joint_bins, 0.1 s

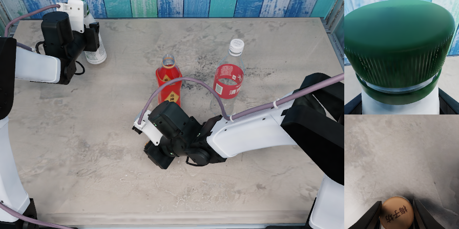R joints 57 105 48 7 0 -1, 233 54 24, 35 54 -77, 84 -55 0, 29. L joints -6 118 64 39 0 1, 567 244 139, 96 -11 -25, -11 -99 0, 54. Camera -114 0 700, 55 0 -83, 0 -100 0

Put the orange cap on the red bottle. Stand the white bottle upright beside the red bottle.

126 121 134 115 128 128 47 128 127 129 125 128 128 119
